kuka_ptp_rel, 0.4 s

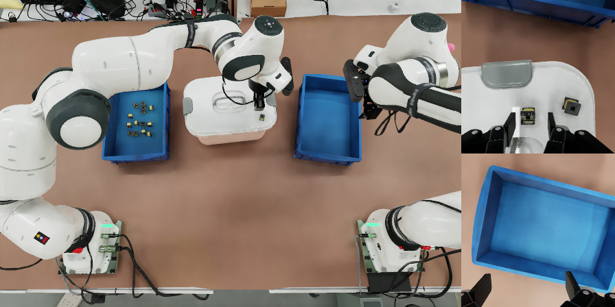R joints 12 -25 7 -150 4 126 -79, 373 -393 239, 1 0 -100, 99 11 1, 90. L joints -32 43 -33 -77 24 112 21, 421 -68 181, -1 0 -100, -100 -3 1, 44. Camera -87 23 1040, 35 0 -94, 0 -100 -1

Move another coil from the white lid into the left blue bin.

L: PTP_REL {A1 0.24, A2 -0.45, A3 -0.11, A4 -0.73, A5 -0.08, A6 0.25, A7 -0.10}
L: GRIP(44.0)
